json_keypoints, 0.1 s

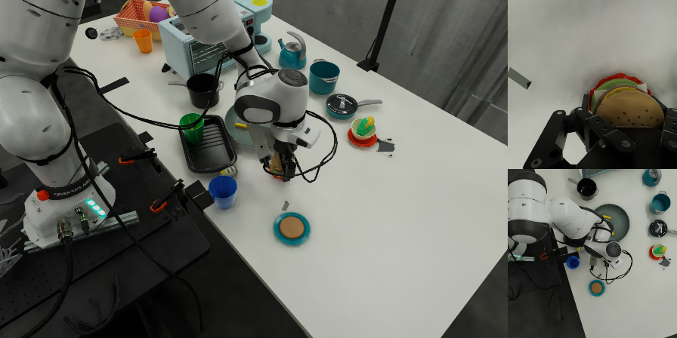R 505 -214 3, 0 0 -100, 41 91 0, 78. Camera 44 -638 791, 39 48 -78, 78 -63 0
{"arm": {"points": [505.3, -214.0, 123.1, 485.2, -258.9, 3.1, 525.2, -169.2, 3.0]}}

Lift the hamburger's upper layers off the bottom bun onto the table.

{"arm": {"points": [505.3, -213.6, 122.8, 483.3, -262.8, 2.9, 527.1, -164.5, 2.8]}}
